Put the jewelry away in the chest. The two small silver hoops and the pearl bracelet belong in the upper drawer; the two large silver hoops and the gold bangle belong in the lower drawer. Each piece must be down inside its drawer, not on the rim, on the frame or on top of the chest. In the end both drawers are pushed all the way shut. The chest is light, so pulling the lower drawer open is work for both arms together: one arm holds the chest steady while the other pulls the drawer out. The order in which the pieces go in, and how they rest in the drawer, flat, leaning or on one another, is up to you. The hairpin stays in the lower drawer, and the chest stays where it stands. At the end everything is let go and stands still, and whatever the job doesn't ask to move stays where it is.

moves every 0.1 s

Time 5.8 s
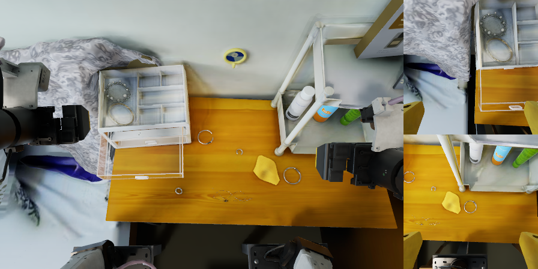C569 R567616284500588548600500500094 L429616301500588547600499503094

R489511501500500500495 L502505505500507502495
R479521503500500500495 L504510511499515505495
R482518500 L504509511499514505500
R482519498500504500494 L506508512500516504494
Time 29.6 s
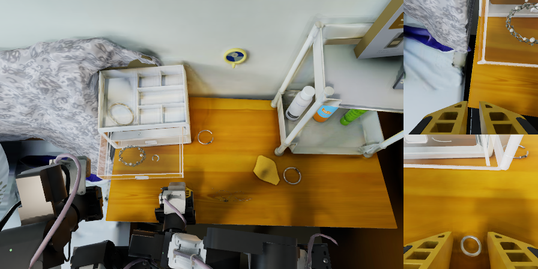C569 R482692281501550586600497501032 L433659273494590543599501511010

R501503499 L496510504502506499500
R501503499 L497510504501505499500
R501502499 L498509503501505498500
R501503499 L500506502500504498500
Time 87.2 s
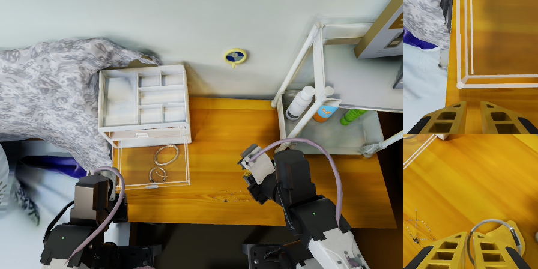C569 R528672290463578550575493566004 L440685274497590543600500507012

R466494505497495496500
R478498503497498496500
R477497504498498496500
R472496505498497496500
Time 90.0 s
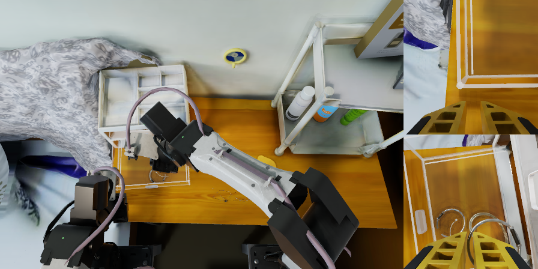C569 R468673298453588507508497600004 L440685274497590543600500507012

R514539490495491493500
R513535491496493494500
R513532492496494495500
R513530492496496495500
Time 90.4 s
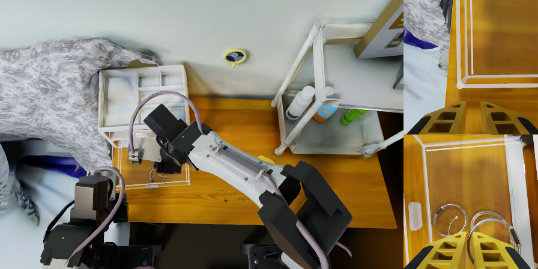C569 R468677297453588503501497600004 L440685274497590543600500507012

R513530492496497495500
R513530491495497494500
R513530491495498494500
R513528492495498494500
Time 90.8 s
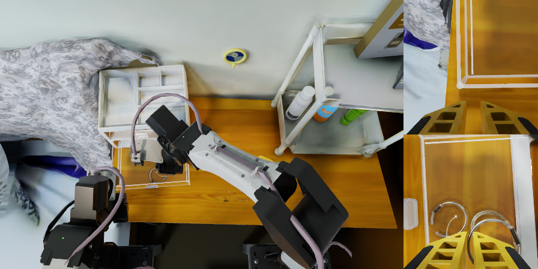C569 R469680297454589502499497600004 L440685274497590543600500507012

R512525492496499495515
R512523492496499495515
R512522491496500495509
R512521491495500495500
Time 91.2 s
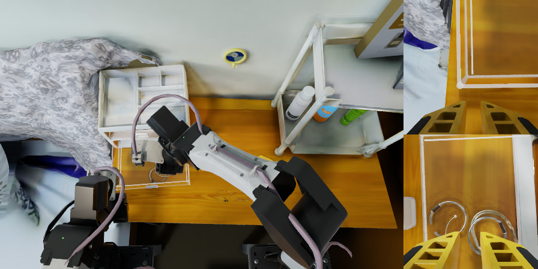C569 R469681297454589502498497600018 L440685274497590543600500507012

R512520492495500495500
R512520492495500495500
R510517493496500495500
R506511495498500497500
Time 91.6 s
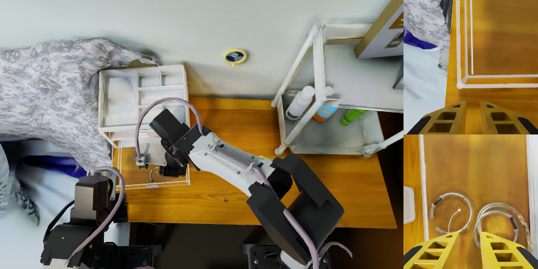C569 R471685295457590498498501600018 L440685274497590543600500507012

R503505498
R501502499
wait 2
R500494500
R500489500
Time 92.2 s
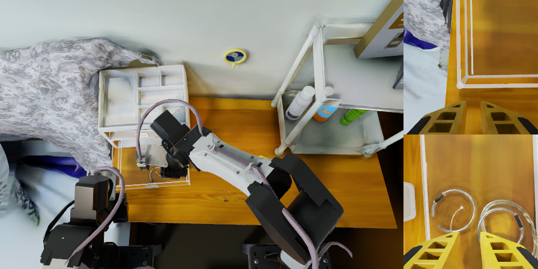C569 R472686294458591497498502600018 L440685274497590543600500507012

R500480501
R497470503
R495453508504503503500 L512499502504500500500
R494439512506505505500 L523498503508500500500
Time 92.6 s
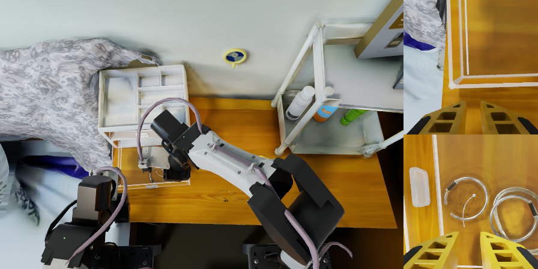C569 R475684292463593492498508600018 L444684274499589545600500503012

R493443513507505507500 L519498503507497500500
R506450515508510507505 L514500501507492501500
R522460514506515504505 L514502501508491502500
R533465512504518503500 L516503501509492503500
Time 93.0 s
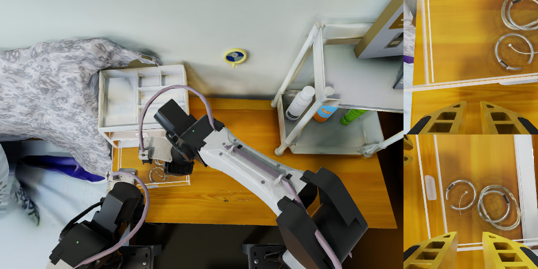C569 R478672295459591499506503600022 L454682275503585553600497498012

R539470510503519501500 L513504502510489503500
R541474508502520501500 L513504503511489503500
R542476508502520501500 L513502504512489503500
R542475508503520501505 L512501504513489503500
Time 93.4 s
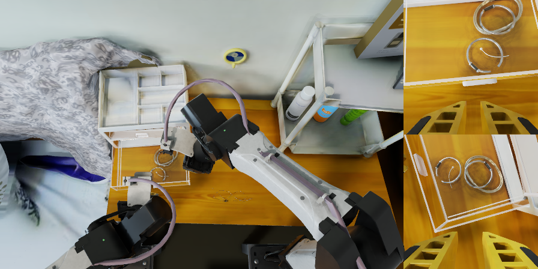C569 R492666296460591507524503597024 L463683275501580560600499499012

R542475508503519500505 L513498506514490503500
R534479506503516500500 L510494508513491501500
R533481506503515501500 L512494511514492500500
R534482505503515500500 L516493513515493499500
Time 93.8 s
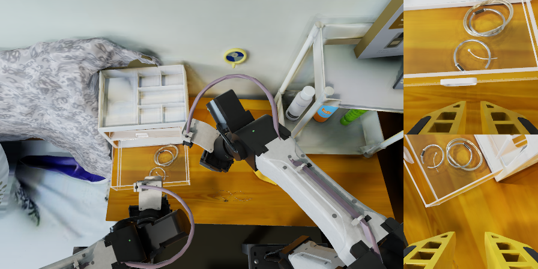C569 R502662298461591513537503593027 L467685275497575566600501503012

R533482505503515500500 L515497512514495500500
R529481505503513500500 L511499512514496500500
R525484503503512500500 L505496515518496500500
R522485503503512500500 L497495518522497503500
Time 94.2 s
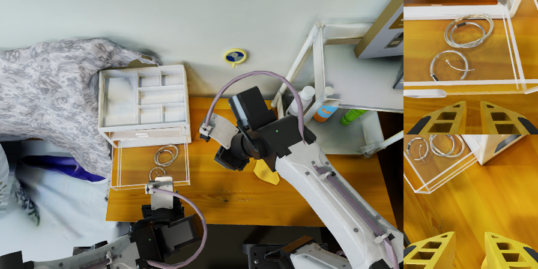C569 R512659299464592518550503587027 L475686280498565576600496506012

R515487501503509500500 L488496517523497506500
R509490501502506500500 L481498513522497511500
R505492500502504500500 L480498514517498512500
R504492500502504500500 L480498515513498512500
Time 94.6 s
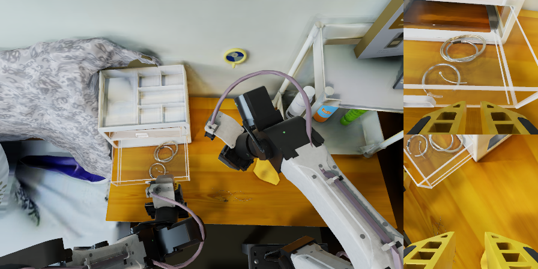C569 R514658299465592519553502585027 L476685285499550587599491506012

R504492500503503501500 L481498516509499513500
R504492501503503500500 L479501516507499514500
R503493501502503500500 L479502519504499514500
R502496501 L479505521501499515500
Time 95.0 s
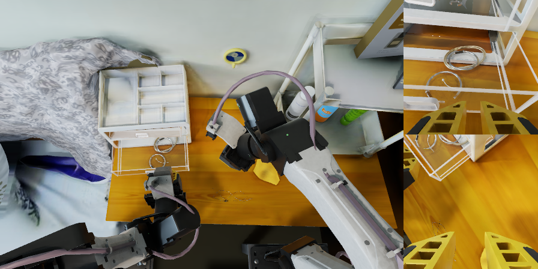C569 R515657299465591521555501584027 L475683293497539592599489508012

R501497501 L481506527499501514500
R500497501 L484508530497502513500
R500497501 L488510525495503513500
R500498501 L494508523495504510500
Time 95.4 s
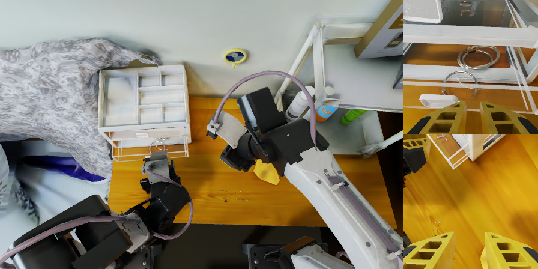C569 R515656299466591522556501583027 L470685303492539592599496510012

R499498501 L500502523498504506500
R499498501 L500501521499504504500
R499498501 L500502518499503504500
R499498501 L500502515499503503500
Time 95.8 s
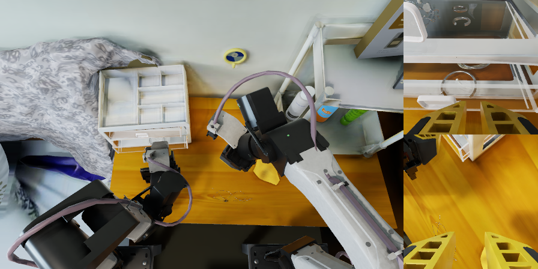C569 R515656299466591522556501583027 L470685309493540592600498508012

R499498501 L501501511499502503500
R499498501 L500500509499502502500
R499498501 L500500510
R499498501 L499501510
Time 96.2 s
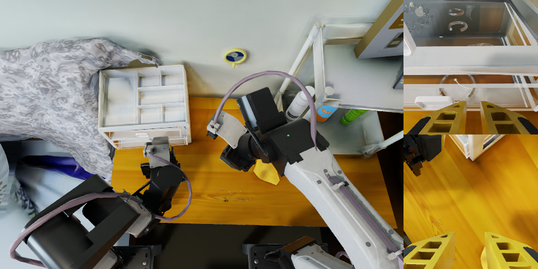C569 R515656299466591522556501583027 L470685312494540591600499507012

R499498501 L499501511
L499500510
L500499507
L500499504
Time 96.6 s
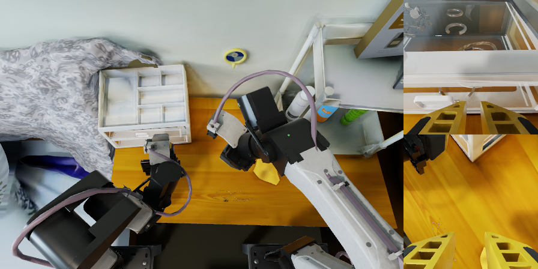C569 R515656299466591522556501583027 L470685314494541591600499507012

L500499504
L500499504
L500499504
L500499503
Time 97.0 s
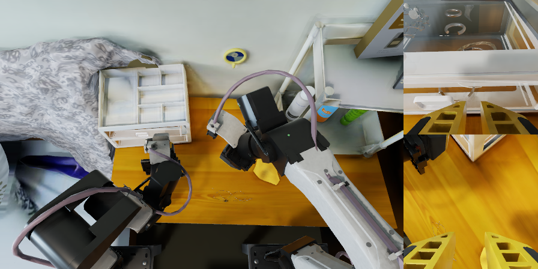C569 R515656299466591522556501583027 L470685314494541591600500506012

L499499502
hold
hold
hold
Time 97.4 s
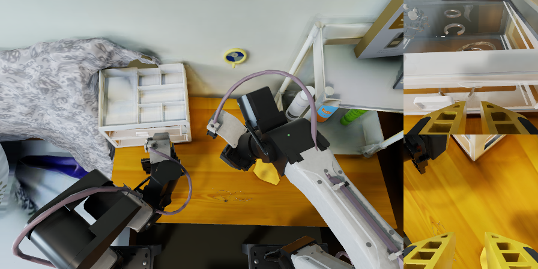C569 R515656299466591522556501583027 L470685315494541591600500506012

hold
L500500496
L500500491
L499496484499499500500
L496493478497498500500
L492485472496499499506
L488479469495498497506
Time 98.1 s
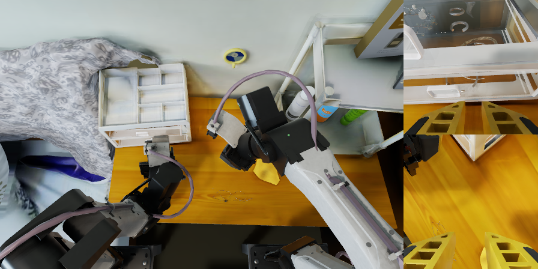C569 R515656299466591522556501583027 L468683310493546589600504506016

L487478468494498496509
L489478470495499495506
L492482474496499494507
L496484478496500494505
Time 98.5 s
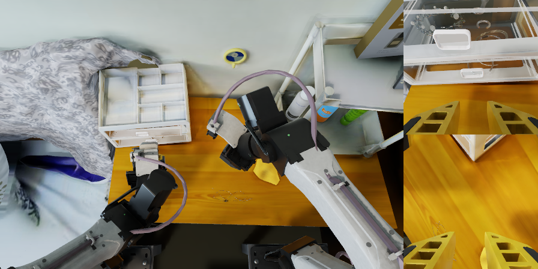C569 R515656299466591522556501583027 L463676300490554584600506508026

L499486483497500494505
L502484487498500493500
L505488493500500494500
L506493496501501495500
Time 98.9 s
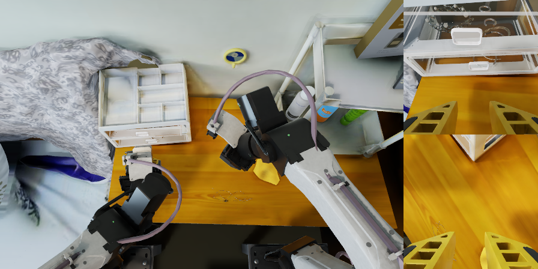C569 R515656299466591522556501583027 L461673297491557582600504508029

L506497497500501496500
L505498497500501497500
L505498497
L505498498
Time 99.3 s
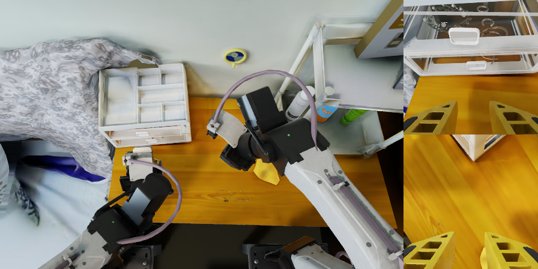C569 R515656299466591522556501583027 L462672297492557582600502508029

L503498498
L502499499
hold
hold
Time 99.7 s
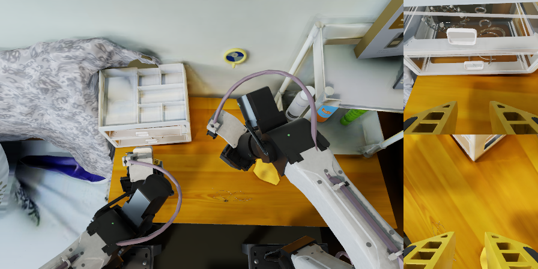C569 R515656299466591522556501583027 L463672296494557582600500508029

hold
hold
hold
hold
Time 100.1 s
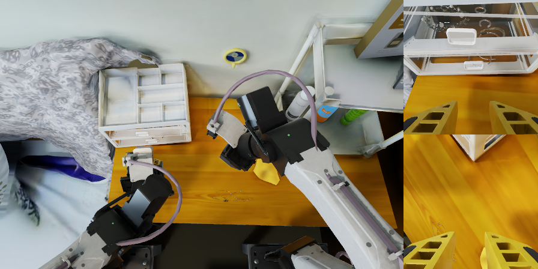C569 R515656299466591522556501583027 L463672296494557582600500508029

hold
hold
hold
hold
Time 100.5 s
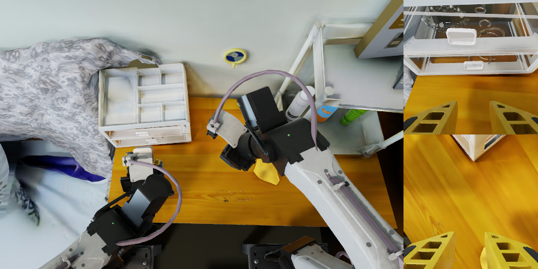C569 R515656299466591522556501583027 L463672296494557582600500508029

hold
hold
hold
hold
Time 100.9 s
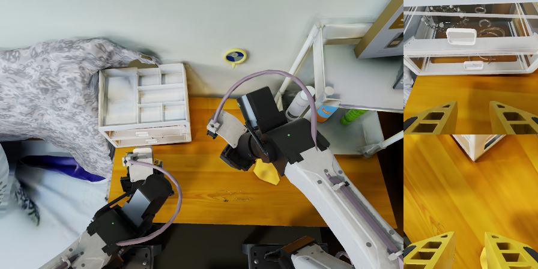C569 R515656299466591522556501583027 L463672296494557582600500508029

done
